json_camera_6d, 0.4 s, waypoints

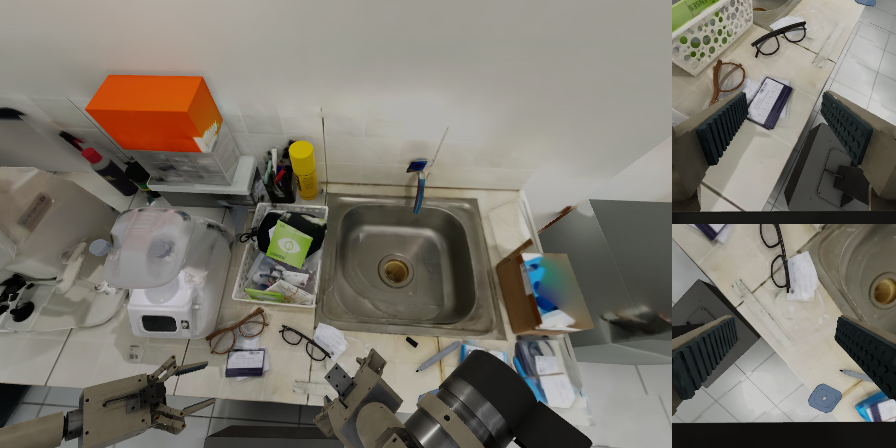R 16 281 504, -14 29 95, 69 -66 30, 75. L -251 308 545, 67 11 74, 43 75 -50, 60. Camera 729, -1 -47 -88
{"right": {"position": [0.016, 0.281, 0.504], "rotation": [-0.710, -0.695, 0.112, 0.690, -0.657, 0.302], "gripper": 0.075}, "left": {"position": [-0.251, 0.308, 0.545], "rotation": [0.605, -0.655, -0.453, 0.435, 0.748, -0.501], "gripper": 0.060}}

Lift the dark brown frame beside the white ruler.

{"right": {"position": [-0.054, 0.272, 0.599], "rotation": [-0.867, -0.434, 0.245, 0.487, -0.842, 0.233], "gripper": 0.054}, "left": {"position": [-0.166, 0.310, 0.559], "rotation": [0.585, -0.504, -0.635, 0.245, 0.856, -0.454], "gripper": 0.058}}
